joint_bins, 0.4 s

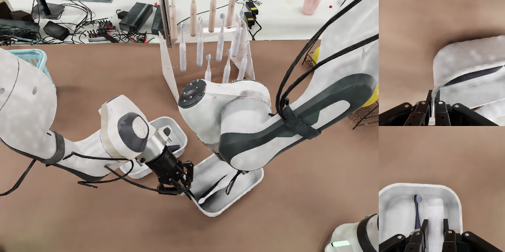R joints -4 13 64 -140 -28 120 133, 220 -231 105, -1 -42 -91, -79 -56 27, 24. L joints -72 31 5 -119 -86 142 -23, 157 -76 63, -40 -54 -74, 56 -78 27, 8. Camera -111 -69 769, 59 -1 -80, -2 -100 0

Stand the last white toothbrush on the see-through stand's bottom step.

126 129 131 128 127 128 129 0 128 128 128 128 128 128 128 0
